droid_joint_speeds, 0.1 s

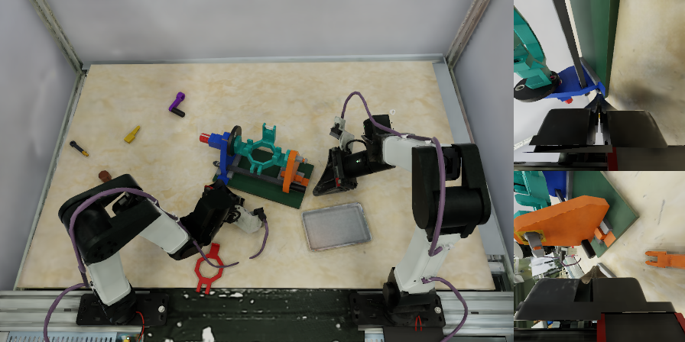R joints 5 103 54 -28 -53 0, 279 -146 53, 6 82 -57, 21 -57 -79, 0. L joints -50 104 23 48 -27 75, 310 97 28, 83 -30 -48, -44 17 -88, 0. Camera -167 -35 953, 49 4 -87, 1 -100 -4

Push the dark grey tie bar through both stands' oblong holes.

[0.00, -0.03, -0.01, -0.06, 0.01, -0.05, 1.00, 0.06, 0.03, 0.13, -0.02, 0.03, -0.01, 1.00]
